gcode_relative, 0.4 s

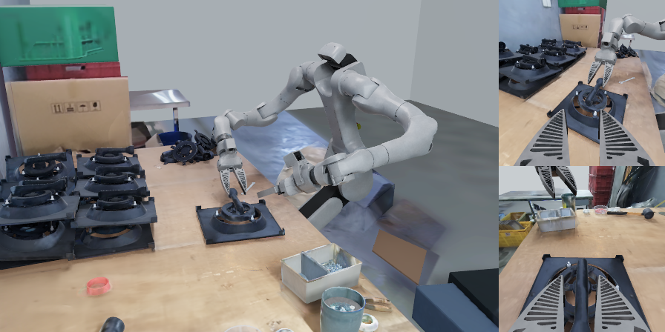R 426 45 133, 7 81 -58, 100 -8 0, 58. L 396 296 228, 33 -80 -50, -93 -37 -1, 59. Camera 967 1688 871, -32 -88 -34, -94 34 0

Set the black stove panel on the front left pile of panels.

T1 G91 G1 X1.7 Y21.1 Z-31.0 A0.2 B0.1 C0.2 S48.3
T2 G91 G1 X0.0 Y-0.2 Z0.3 A0.0 B0.0 C0.0 S60.3
